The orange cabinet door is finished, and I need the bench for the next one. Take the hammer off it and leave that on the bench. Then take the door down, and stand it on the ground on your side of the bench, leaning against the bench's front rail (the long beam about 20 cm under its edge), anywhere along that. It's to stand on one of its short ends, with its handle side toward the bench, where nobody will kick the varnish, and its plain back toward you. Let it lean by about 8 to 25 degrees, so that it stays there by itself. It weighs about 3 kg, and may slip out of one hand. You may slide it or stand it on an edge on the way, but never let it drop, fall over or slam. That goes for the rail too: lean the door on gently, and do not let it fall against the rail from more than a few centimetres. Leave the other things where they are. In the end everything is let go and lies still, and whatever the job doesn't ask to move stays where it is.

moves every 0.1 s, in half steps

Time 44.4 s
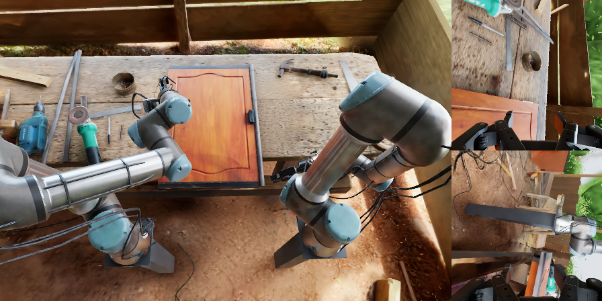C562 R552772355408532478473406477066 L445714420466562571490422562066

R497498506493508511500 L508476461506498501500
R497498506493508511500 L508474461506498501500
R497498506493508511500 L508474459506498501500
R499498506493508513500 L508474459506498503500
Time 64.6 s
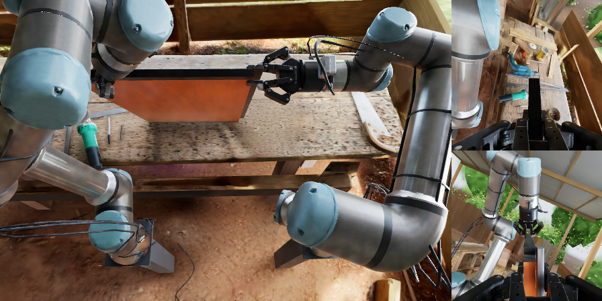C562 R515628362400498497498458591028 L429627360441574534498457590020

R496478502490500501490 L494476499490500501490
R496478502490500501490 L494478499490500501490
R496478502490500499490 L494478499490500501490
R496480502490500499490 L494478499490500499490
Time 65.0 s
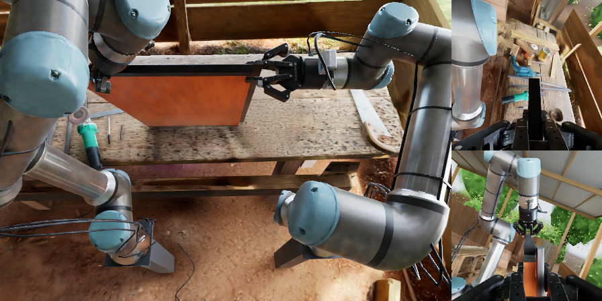C562 R515625362400497497498461592028 L429625360441575531498461592020

R496480502490500499490 L494478497490500499490
R496482504492500499490 L496480498490500499490
R498486504492500499490 L496482498492500501490
R498490504 L498488498494500501490
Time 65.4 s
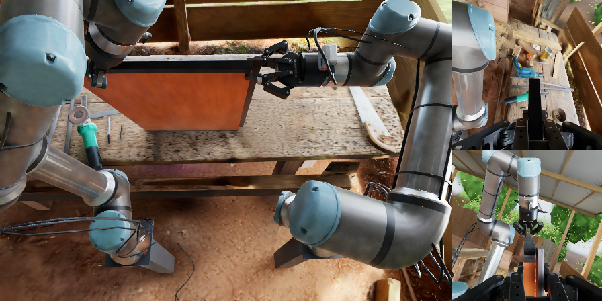C562 R514623362400498497498465594028 L428622360442576528498464593020

R500494504 L498492500
L500496500
hold
hold
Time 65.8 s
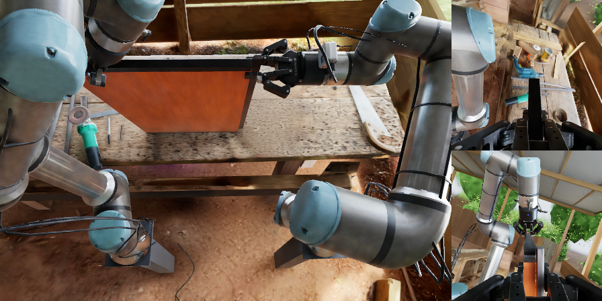C562 R514622362400498497498466594028 L428622360441576527498465594020

hold
R500496502498500502490 L500494498496500500490
R498492502496502502490 L498490498494500499490
R498488502494502501490 L498486498492500499490
R498486502492502499490 L496484498490500499490
R498484502492500499490 L496482500490500499490
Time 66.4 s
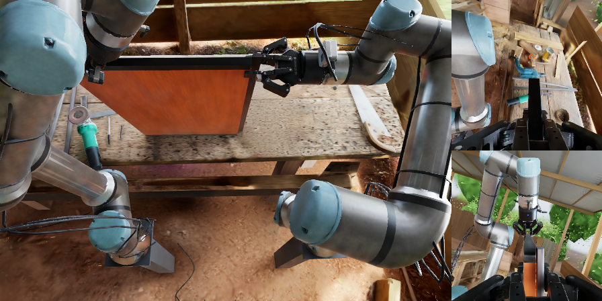C562 R513621362400497497498468595028 L428620360442577525498468595020

R498482502490500499490 L496480500490500501490
R498480502490500499490 L496480500488500501490
R498478502488500501490 L496478500488500501490
R498476502486500501490 L498474500484500500490
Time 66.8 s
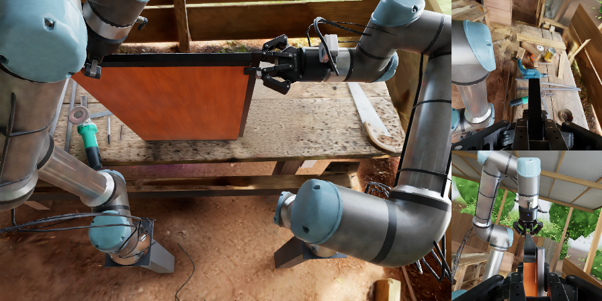C562 R513619362400497497498473596028 L427618360442578522498472596020

R498472500484500500490 L498470498482500500490
R498468498480500500490 L499466494480500500490
R499464492478500500490 L499460490476500500490
R501466488474500499490 L499464486474500499490
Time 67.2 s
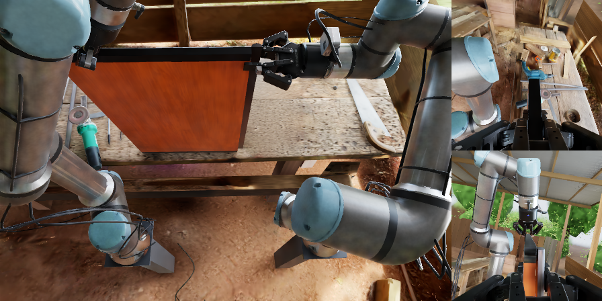C562 R513615362400497498498481598029 L427614359442580515498480598020

R501470486474500499490 L502468484472500499490
R504486484472500499490 L504484484472500499490
R504502484472500499490 L504500484472500499490
R503520486478500500490 L503518486476500500490
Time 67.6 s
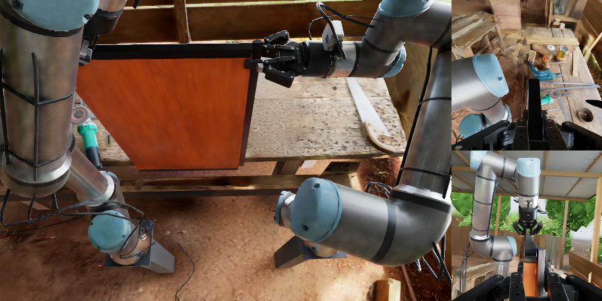C562 R513612360400497498498492600029 L427611357442581506498492600020

R503534490482500500490 L503532490480500500490
R503542494486500499490 L503540494486500501490
R500546496488500499490 L501546494488500501490
R500548496490500499490 L500548496490500499490
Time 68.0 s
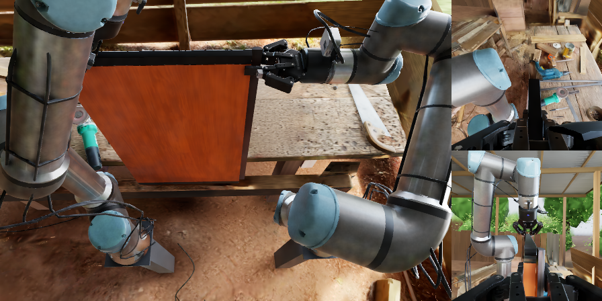C562 R513617359400497498498499600029 L427616357442581500498498600020

R500550496490500499490 L500550496490500499490
R500552496490500499490 L500550496490500499490
R500550496490500499490 L502548496490500499490
R500550498492500501490 L500548496490500499490
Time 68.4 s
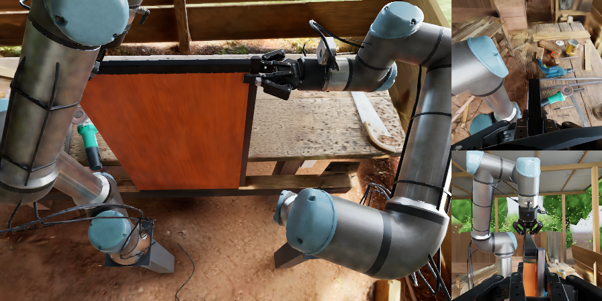C562 R513623359400498498498503600029 L427622356442581497498502600020

R500550498492500501490 L500548496492500499490
R500552498 L500550496494500499490
R498552498 L500550496494500499490
R498552498496500500490 L500550496
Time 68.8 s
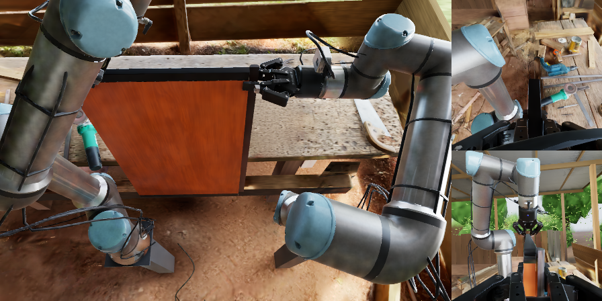C562 R513629358400497498498506600029 L427627356442581495498505600020

R498552496 L498550496494500499490
R498552496496500500490 L498550496
R498550496 L498550496
R498550496496500500490 L498548496496500502490
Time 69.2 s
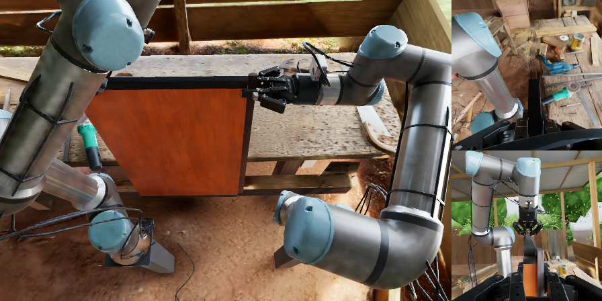C562 R512635358400497499498507600028 L427633355442581493498507600020

R498550496 L498548496
R498550496 L498548496496500502490
R496552496496500500490 L499550494
R496552496 L499550494
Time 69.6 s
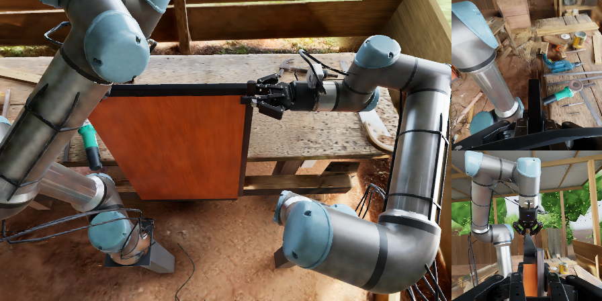C562 R512640357400497499498508600028 L426639355442581492498508600020

R496552496 L497550494496500500490
R496552496496500500490 L499550494
R496550496 L499548494
R496550496 L499548494496502500490
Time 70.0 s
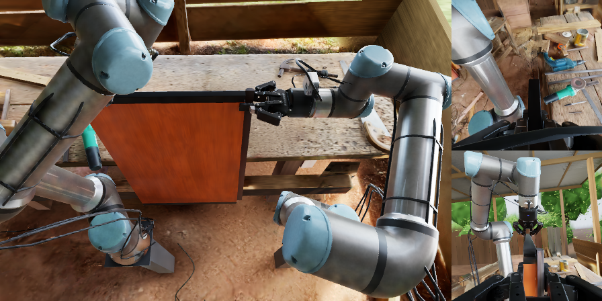C562 R512646357400497499498510600029 L426645354442581491498509600020

R496550496 L499548494
R496550496496500500490 L498550496
R496552496 L498550496496500500490
R496552496 L498550496
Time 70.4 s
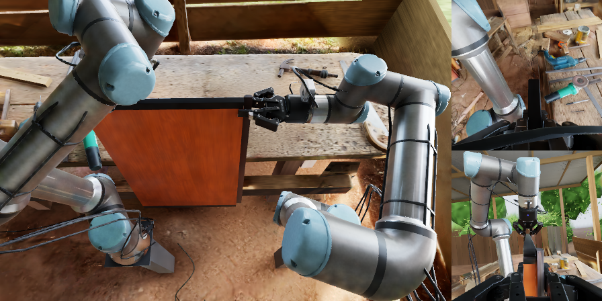C562 R511652356400498499498511599029 L425651354442581490498511599020

R496552496 L498550496
R496552496 L497550494
R496550496498500500490 L497548494496500500490
R496550498 L496548496
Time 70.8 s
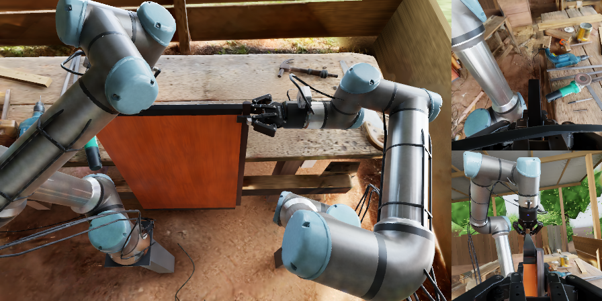C562 R511658356400498499498512599029 L425657353442581489498511599020

R496550498496500500490 L496548498
R496550500 L496548500
R494550499 L496550500
R494552501 L496550500496500500490
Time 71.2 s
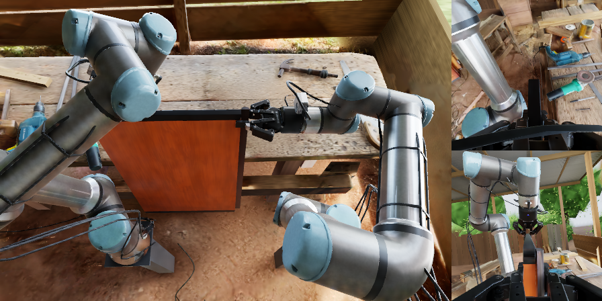C562 R510664356400498499498513599029 L424663353442580489498513599020

R494552501498500502490 L496550500
R496552502 L498550502
R496550502496500502490 L498548502
R496550502 L498548502
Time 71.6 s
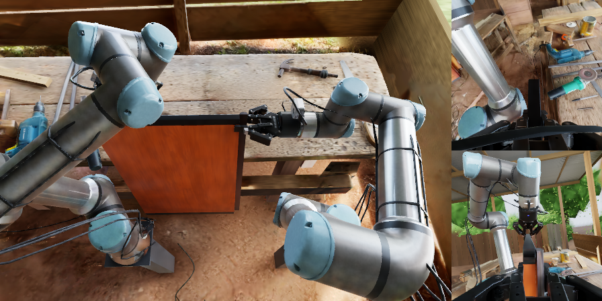C562 R510670356400497499498514599029 L424669353442580488498514599020

R496550502 L498548502
R496552502 L498548502
R494552503 L498548502498500500490
R494552503 L498550502
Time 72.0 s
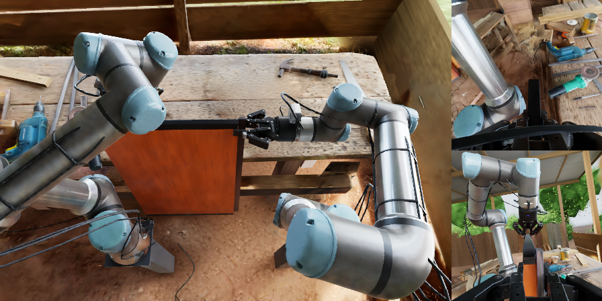C562 R509676356400497499498515599029 L423675354442580487498514599020

R494552503 L496550502
R496552504498500500490 L498550502496500500490
R496550502 L498548502
R496550502 L498548502
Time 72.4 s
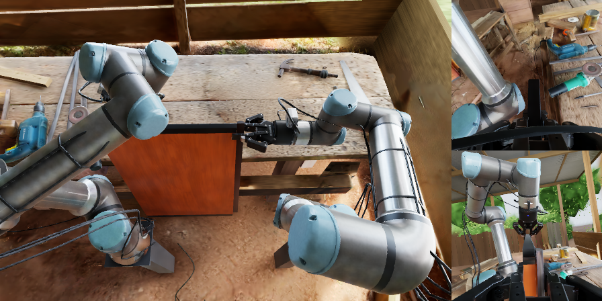C562 R508682356400497499498515599029 L422681354442580487498515599020

R496550502 L498548502
R494552501 L498548502
R494552501498500500490 L498550502
R494552501 L498550502
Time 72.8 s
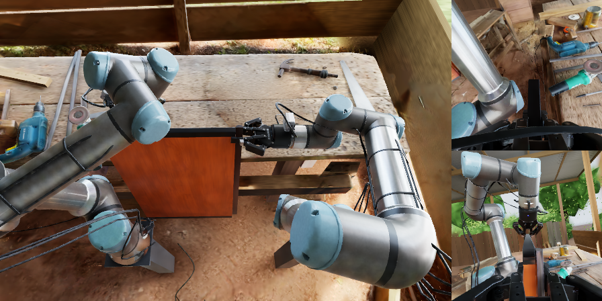C562 R508687357400497499498515599029 L422686354442580486498516599020

R494552501 L498550502
R496552502 L498550502498500498490
R496550502 L498548502
R496550500498500500490 L498548502
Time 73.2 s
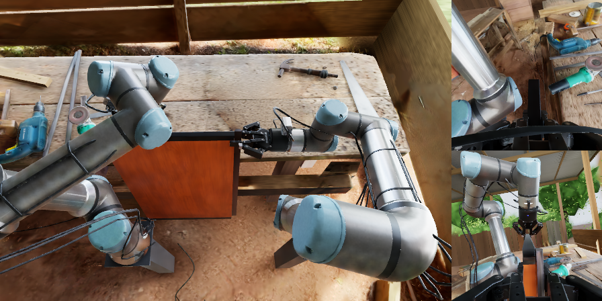C562 R507693357400497499499516599029 L421692355442580486498516599020

R496552500 L498548500
R496552500 L498548500
R496552500 L498550500
R496552500 L498550500
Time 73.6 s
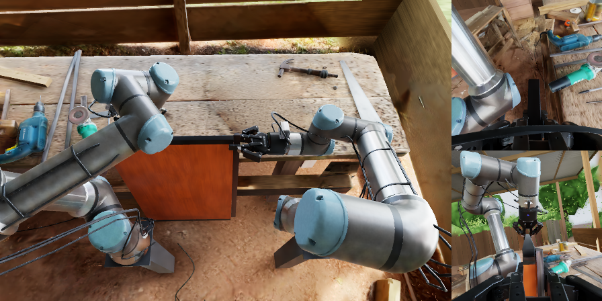C562 R507699357400497499499516599029 L421698355442580485498516599020

R494552499 L498550500
R494552499 L498550500
R494550499 L498548500
R496550500 L498548500
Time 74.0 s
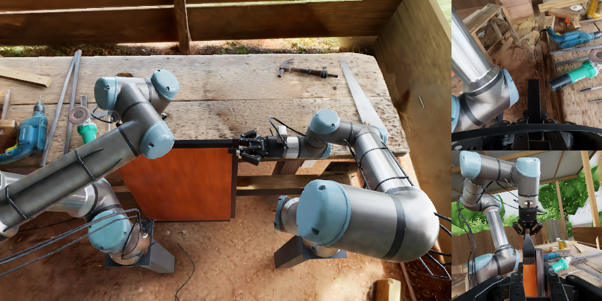C562 R506705357400497499499517599029 L420704355442580485498516599020

R496550500 L500548500
R496552500 L500548500
R496552498 L500550500
R496552498 L500550500
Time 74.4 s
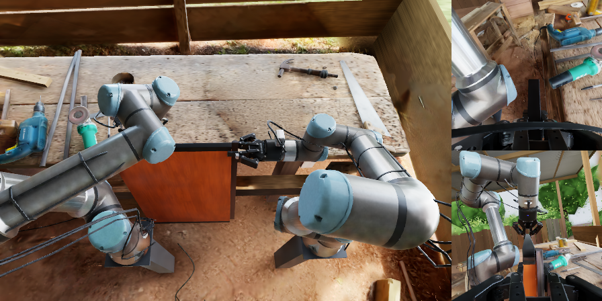C562 R506711357400497499499517599029 L419710355442580485498516599020

R496552498 L500550500
R496552498 L500550500
R496550498 L500548500
R498550498 L500548498
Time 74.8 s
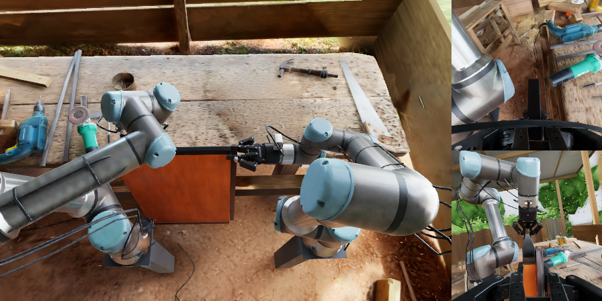C562 R505717357400497499499517599029 L419716355442580485498516599020

R498550498 L502548498
R498552496 L502550498
R498552496 L502550498
R498552496 L502550498
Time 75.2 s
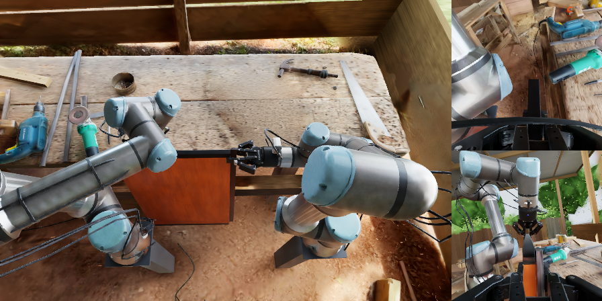C562 R505723357400497499499517599029 L419722354442580485498516599020

R498552496 L502550496
R498552496 L502550496
R498550496 L502550496
R498550496 L502550496
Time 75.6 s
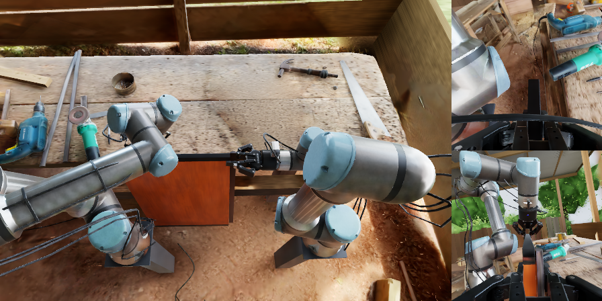C562 R505729357400497499499517599029 L419728354442580486498516599020

R498550496 L502550496
R498550496 L502550496
R498550496 L502550498
R498552496 L504550498
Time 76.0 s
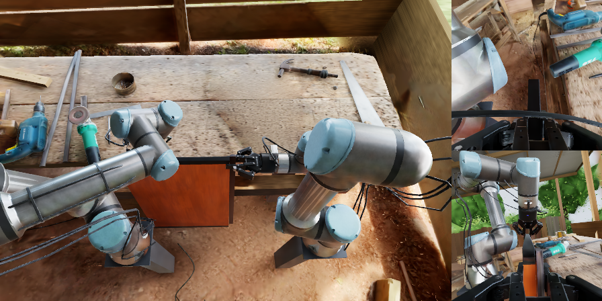C562 R505735357400497499499517599029 L418734354442580486498516599020

R500552496 L504550498
R500552496 L504550496
R501550494 L504548496
R501550494 L504548496
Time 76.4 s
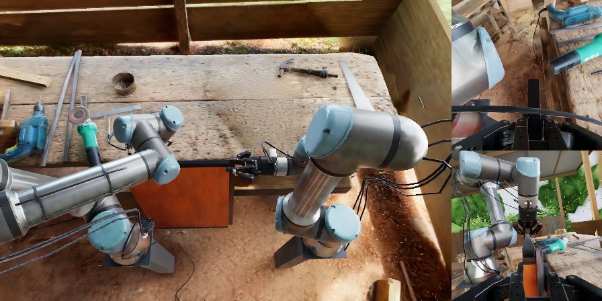C562 R505741356400497499499516599029 L418740354442580486498516599020

R501550494 L504548496
R501550494 L504548496
R501550494 L505550494
R499550494 L505550494
